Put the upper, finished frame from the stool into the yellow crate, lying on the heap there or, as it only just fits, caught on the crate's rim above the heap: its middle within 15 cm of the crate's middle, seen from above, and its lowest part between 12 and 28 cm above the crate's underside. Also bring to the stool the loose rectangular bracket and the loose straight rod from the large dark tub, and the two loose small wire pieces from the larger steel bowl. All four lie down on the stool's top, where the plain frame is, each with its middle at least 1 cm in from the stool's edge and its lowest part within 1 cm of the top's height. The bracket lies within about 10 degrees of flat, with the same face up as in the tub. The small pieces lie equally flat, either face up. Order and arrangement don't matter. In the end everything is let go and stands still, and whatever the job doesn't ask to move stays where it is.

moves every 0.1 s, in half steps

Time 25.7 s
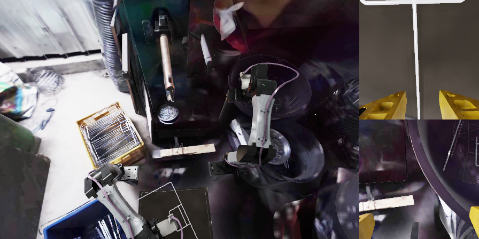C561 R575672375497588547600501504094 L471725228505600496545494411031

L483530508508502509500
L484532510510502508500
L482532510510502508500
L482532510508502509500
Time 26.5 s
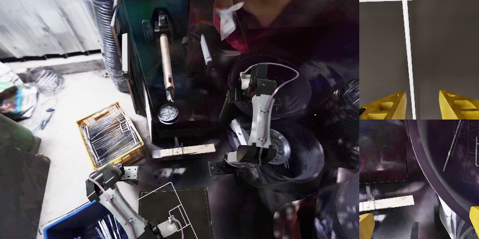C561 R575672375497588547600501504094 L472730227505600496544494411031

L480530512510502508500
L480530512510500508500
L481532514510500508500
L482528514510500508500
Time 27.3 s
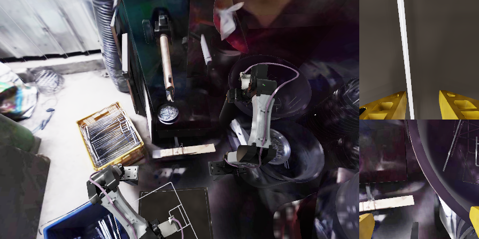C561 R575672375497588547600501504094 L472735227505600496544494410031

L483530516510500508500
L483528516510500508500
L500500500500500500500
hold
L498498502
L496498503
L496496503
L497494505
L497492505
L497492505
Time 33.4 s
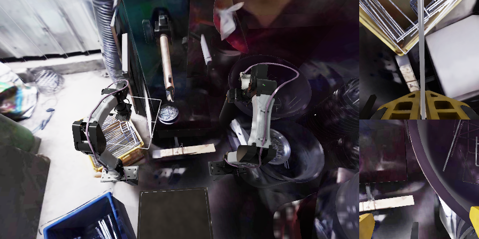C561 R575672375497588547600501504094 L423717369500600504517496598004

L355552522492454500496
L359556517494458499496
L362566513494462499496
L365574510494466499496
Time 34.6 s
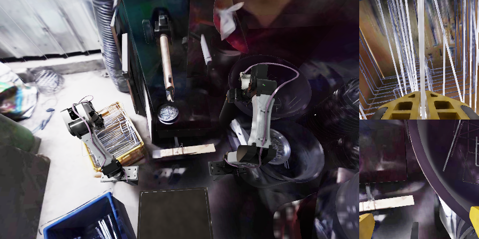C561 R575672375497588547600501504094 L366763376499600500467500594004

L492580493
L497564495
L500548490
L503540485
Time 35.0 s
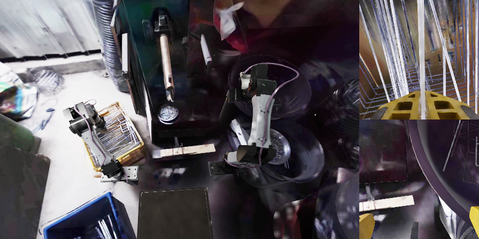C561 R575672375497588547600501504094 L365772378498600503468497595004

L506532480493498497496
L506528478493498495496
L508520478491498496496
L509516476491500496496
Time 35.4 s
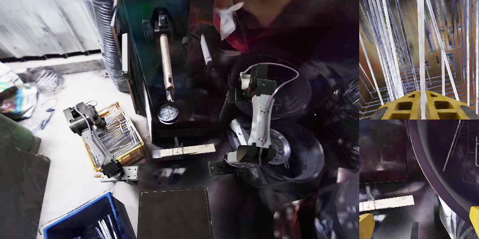C561 R575672375497588547600501504094 L364774379497600504468495595004

L509512474491500494496
L509512474491500494496
L511512473489500494496
L511512473489498494496
L511512473489498494496
L511512473489500494496
L511510473491500494496
L511510473491500494496
L511510473491498494496
L511510473489498494496
L511510473489498494496
L511510473489500494496
L511510473489500494496
L511510473489500494496
L511510473489500494496
L511510473489500494496
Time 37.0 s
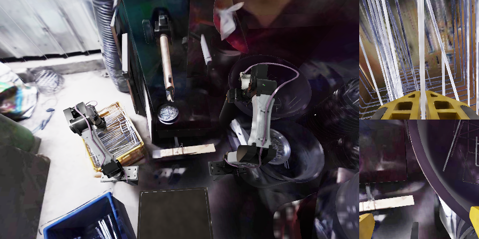C561 R575672375497588547600501504094 L364775378497600504468495595004

L509510474491498494496
L509508476491498494496
L509508476491498496496
L510508478491498496496
L510508478491498496496
L510508478491498496496
L510508478491498496496
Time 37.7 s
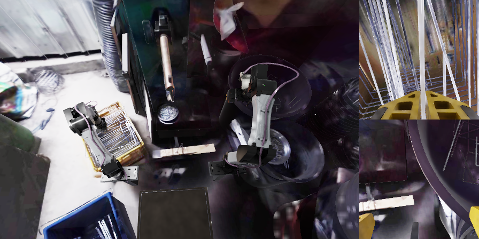C561 R575672375497588547600501504094 L364775378497600504468496595004

R510502490498510502500 L510508478491498496527
R519506482499522504500 L510508478491498496527
R537510462498542509488 L507492482493498495519
R552514444496560511488 L499472496
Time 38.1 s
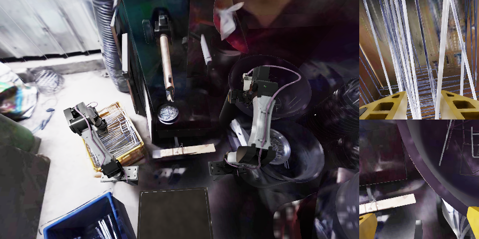C561 R578673372500589546600504492086 L366776374500600498468502595030

R564512434497574513483 L500438498
R568514426495582515489 L501406496
R570520422492586518485 L509370486509500504519
R567524421492588520490 L517350474509500506519
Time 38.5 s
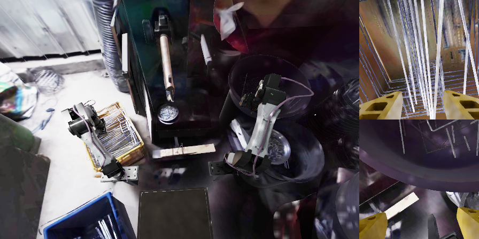C561 R590675362512590543588510453067 L368765371501600496468504595043

R565528419490588520486 L525354462509500504533
R561530418490588520491 L529364455507500503524
R557534419490588522489 L526394460505500503534
R553540420488586523493 L523416465502500502523
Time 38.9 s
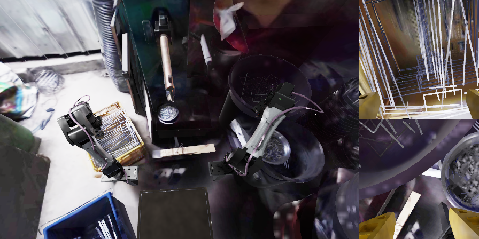C561 R601679351520593531556516419051 L372746364500600498468502595088

R551546420489584525492 L513448483502500502512
R547548421487584527495 L505468495
R547552423488584529493 L499480504507500503500
R544554426486582530495 L496480509509500504500
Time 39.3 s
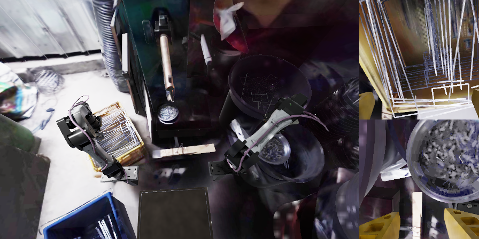C561 R609685341520596520518516403044 L374743361502600495468505594093

R542558426488582529493 L495480513509500506500
R540560426488582529495 L493480514509502506500
R536568429488582529500 L493480516509502506500
R535574433489580527500 L493480516511502506500
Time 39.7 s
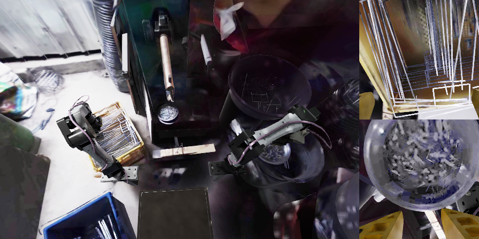C561 R618695329509599507468509406038 L374743360502600495468506594093

R532582448490572522500 L491480516511502506500
R533584461492564518500 L491480516511502506500
R528580480494544511500 L491480516511502506500
R527574492495530505500 L491480516511502506500
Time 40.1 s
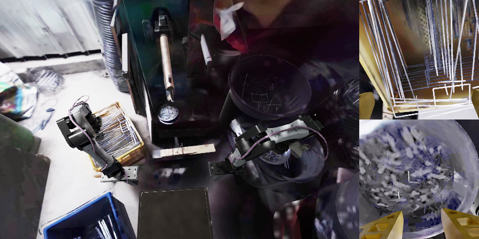C561 R623709324499600502442501419038 L374743360502600495468506594093

R520558500496516501500 L491480516511502506500
R516544501498510498500 L493482516509500506500
R510530500498506498500 L493486514509500506500
R504522497 L494494511507500503500
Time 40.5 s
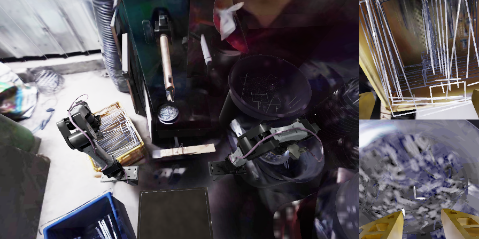C561 R626715324501600502438503422038 L374741361501600498467502595093

R499516496 L496498511
R495512495495502505500 L498498509
R492510493495502505500 L498498509
R490508492495502505500 L498498509
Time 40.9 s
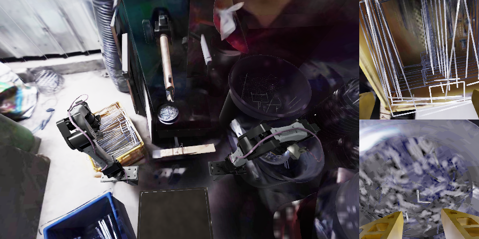C561 R626716325502600503437503422038 L374741361500600498467502595093

R490506492495502505500 L498498509
R490508492495502507500 L498498509
R490506492495502507500 L498498509
R490506492495502505500 L498498509
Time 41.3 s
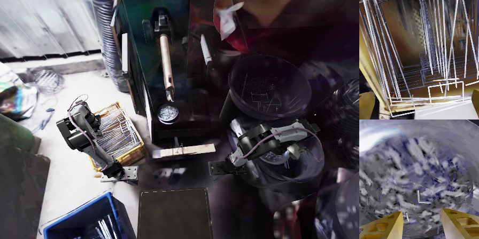C561 R627716325502600503437503422038 L373741362500600499467501595093

R488506492495502505500 L499498506
R490506492495502505500 L499498504
R490506492495502505500
R490506492495500505500
R490506492495500505500
R488506490495500505500
R488506492495502505500
R488506492495502507500
R490506492495500505500
R490506492495500505500
R490504492495500505500
R490506490495502505500
R490506490495502505500
R488506492495500505500
R488506492495500507500
R488504492495500507500
R488504490495500505500
R492510491495500505500
R494516493495500507500
R494518493495500507500
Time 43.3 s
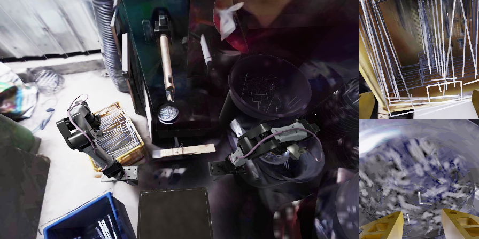C561 R627717325502600503437504423038 L373741362500600500467500595093

R495520495495500507500
R497522495495500505500
R497520495495500505500
R497522495495500505500
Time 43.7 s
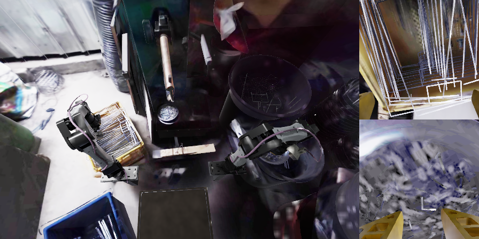C561 R628719325502600503437503423038 L373741362500600500467500595093

R498522492495500505500
R496520493495500505500
R494522493495500505500
R492522491495500505500
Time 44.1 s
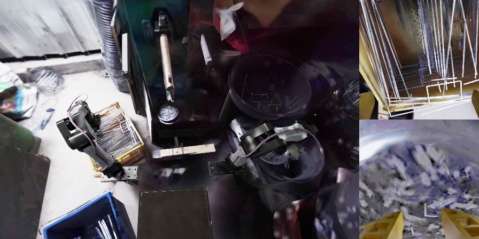C561 R629721325502600503437504423038 L373741362500600500467500595093

R490522492495500505500
R492520491495500505500
R492518491495500505500
R492518491495500505500
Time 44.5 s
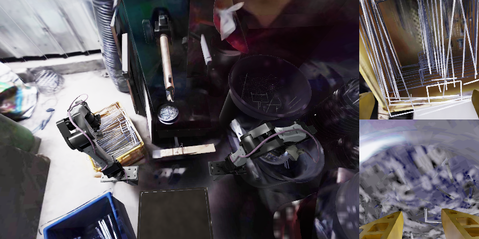C561 R629723325502600503437504423038 L373741362500600500467500595093

R490520492495500507500
R490520492495500507500
R490520492495500507500
R490520492495500505500
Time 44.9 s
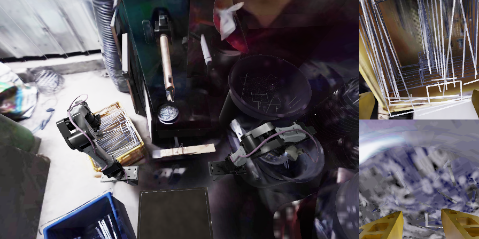C561 R629724325502600503437503423038 L373741362500600500467500595093

R500500500500500500500
hold
R500498500
R500496500
R500494498
R498492498
R498492498
R498492498
R494494491
R489494486
R489496486
R488498490
R486500493498498502462
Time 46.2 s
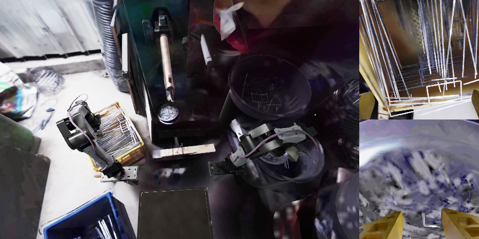C561 R629723324504600503436505423026 L373741362500600500467500595093

R487502495499498504462
R487502495499498504485
R487502495
R487502495
R487502495
R487502495
R487502495
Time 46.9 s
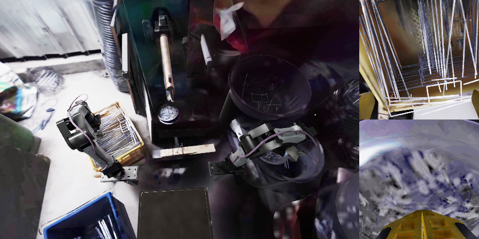C561 R629723324504600503436505423000 L373741362500600500467500595093

R489490496
R491476496
R489456496
R491434496
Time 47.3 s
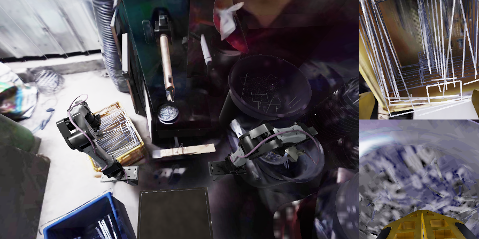C561 R627720324502600503437503423000 L373741362500600500467500595093

R496442499
R493464497
R491486498
R496492499
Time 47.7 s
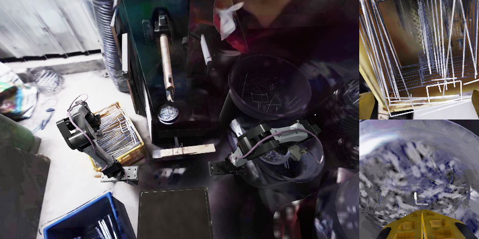C561 R627715324503600503437504423000 L373741362500600500467500595093

R500492500
R502492500
R502492500
R502492502
R504492501
R504492501
R504492501
R504492501
R504492501
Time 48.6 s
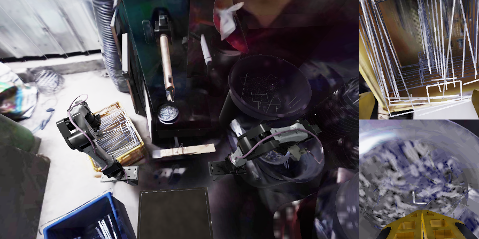C561 R626715323502600503437503423000 L373741362500600500467500595093

R504492501
R502496502
hold
hold
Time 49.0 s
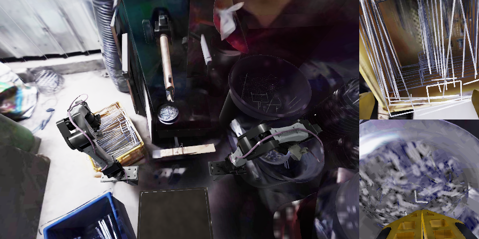C561 R627714323503600503437504423000 L373741362500600500467500595093

hold
R500506502500500500535
R501512504498500500535
R501514504498500500523
R501520504
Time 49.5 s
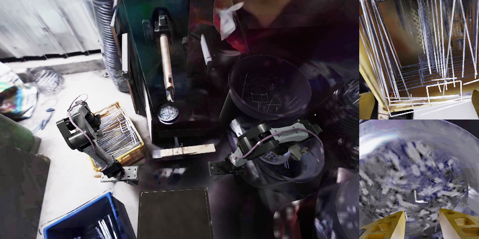C561 R627714323503600503437504423034 L373741362500600500467500595093

R499526504496500503500
R499526504
R499530506
R501530506496500503500
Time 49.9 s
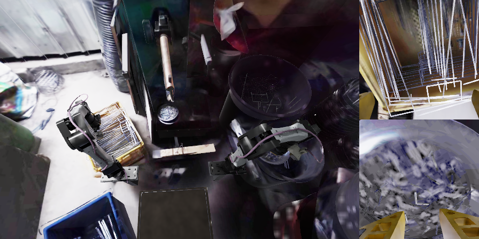C561 R627716324502600503437503422034 L373741362500600500467500595093

R499528504
R501530506495500503500
R499530506495500503500
R499528504495500503500
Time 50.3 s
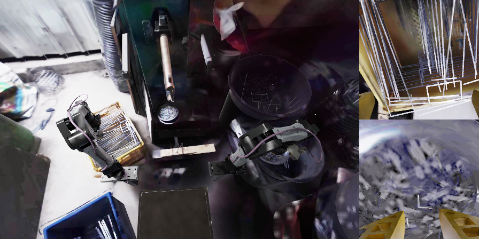C561 R627718325500600502438502422034 L373741362500600500467500595093

R498530500
R500530500
R500530500
R500528500
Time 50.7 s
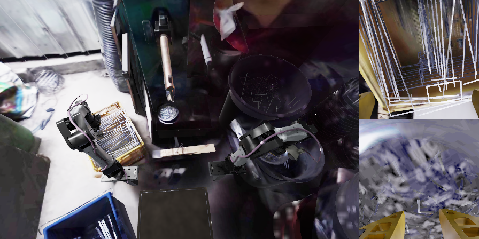C561 R627721325500600502438502422034 L373741362500600500467500595093

R500526498
R498526498
R498526498
R498526498
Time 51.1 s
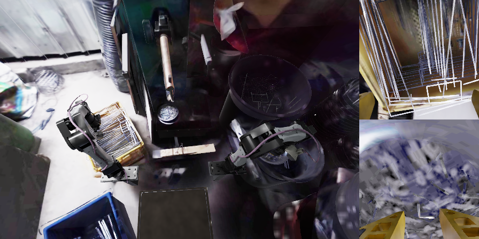C561 R627722325500600502438502422034 L373741362500600500467500595093

R500528498
R498528498
R498528498
R498526498
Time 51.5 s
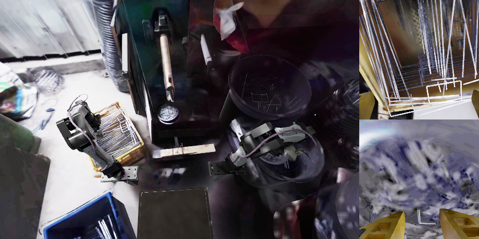C561 R627724325500600502438502422034 L373741362500600500467500595093

R500526498
R500528498
R500500500500500500500
hold
R500498500
hold
R502502502500500498477
R502504502500500498477
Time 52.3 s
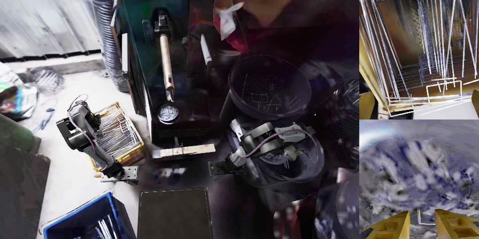C561 R627724325500600502438502422018 L373741362500600500467500595093

R502504502500500498476
R502504502500500498488
R502504502
R502504502
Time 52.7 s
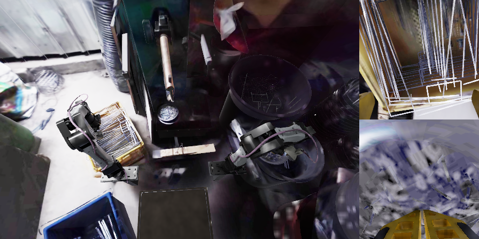C561 R627724325500600502438502422003 L373741362500600500467500595093

R502504500
R500492500
R498478500
R496456499
R493436497
R491448498
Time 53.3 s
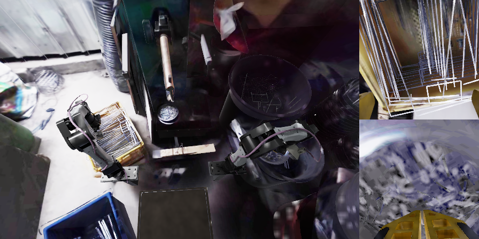C561 R628719325502600503438503422003 L373741362500600500467500595093

R487466495
R485486495
R489492496
R493492497
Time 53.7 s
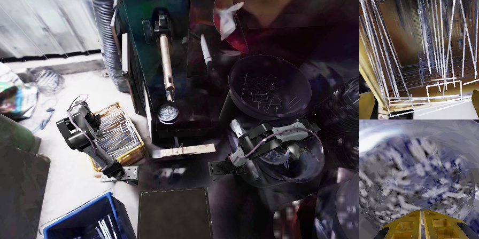C561 R627717325501600502438503422003 L373741362500600500467500595093

R496492499
R496492499
R496492499
R498492498
R498492498
R498492498
R496492499
R496492499
R498492498
R500492500
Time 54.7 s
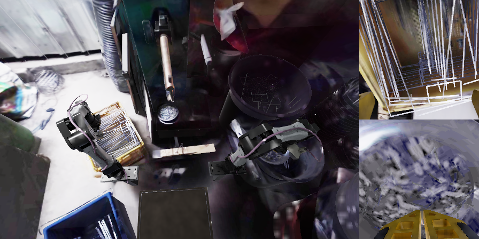C561 R627717325500600502438502422003 L373741362500600500467500595093

R500492500
R500492500
R500492500
R500492500
R500494500
R500496500
hold
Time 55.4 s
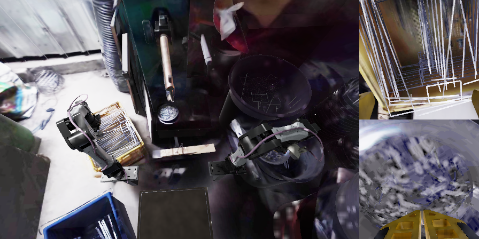C561 R627716325500600502438502422003 L373741362500600500467500595093

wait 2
R483484497500496498498
R469470496502492498498
R441446500503476493498
R419434505502460491498
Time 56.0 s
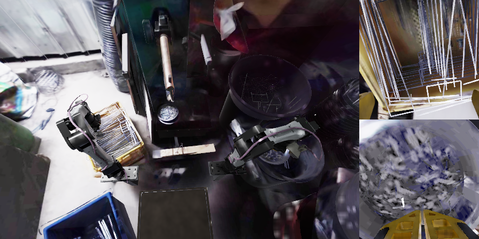C561 R622710325505600504442506418003 L373741362500600500467500595093

R403430514503440487498
R396430520503428487498
R391442525505420487498
R388452530506416489498
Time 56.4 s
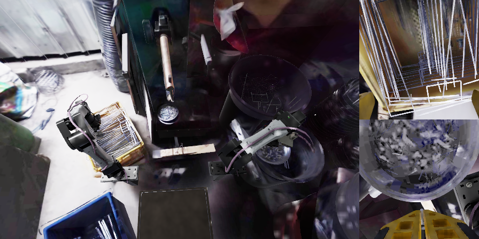C561 R605697329514598511477515404003 L373741362500600500467500595093

R383468537507414494498
R378478542510414498498
R377488546511414502497
R375492548513416501498
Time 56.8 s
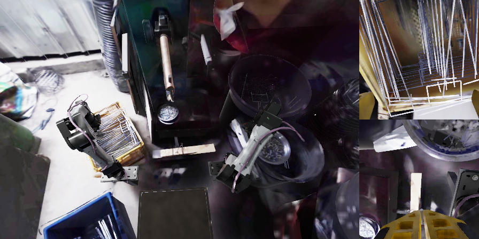C561 R584692335511596525528521406003 L373741362500600500467500595093

R376498540509420502498
R378506534503426504498
R386518510494432499498
R390528492487434497498
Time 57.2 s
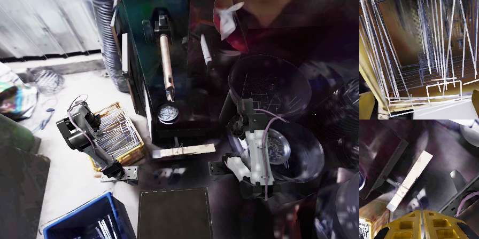C561 R562691338495596529571524434003 L373741362500600500467500595093

R391540478478436492497
R393550469473438489497
R394556461472436485498
R397556456474436485498
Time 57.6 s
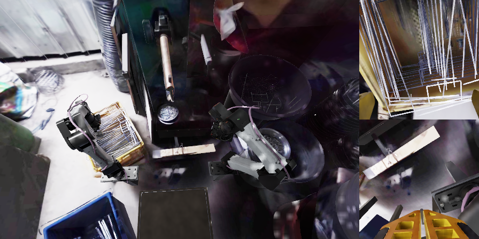C561 R544696331491599513594513469003 L373741362500600500467500595093

R405552444481434488498
R408550433488432490498
R417552413492428493497
R420552402493426495497
